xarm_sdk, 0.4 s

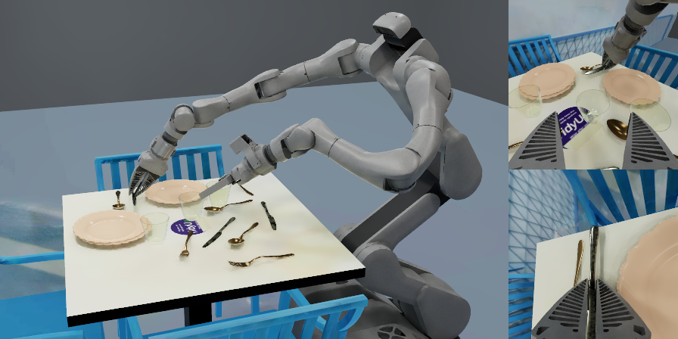R 794 -348 26, 52 -23 -82, -84 4 -54, 11. L 585 -70 119, 59 -56 -57, -69 -73 0, 120. Camera 1053 1629 822, -32 -88 -34, -94 34 0
right.set_servo_cartesian([794.3, -347.7, 26.3, -146.8, -9.9, -99.1])
right.set_gripper_position(81)
left.set_servo_cartesian([584.6, -69.9, 118.5, 179.9, -54.9, -43.4])
left.set_gripper_position(846)

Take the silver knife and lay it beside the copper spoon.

right.set_servo_cartesian([795.0, -345.7, 19.8, -147.0, -9.5, -99.1])
right.set_gripper_position(0)
left.set_servo_cartesian([584.6, -69.9, 118.5, 179.8, -54.9, -43.4])
left.set_gripper_position(850)
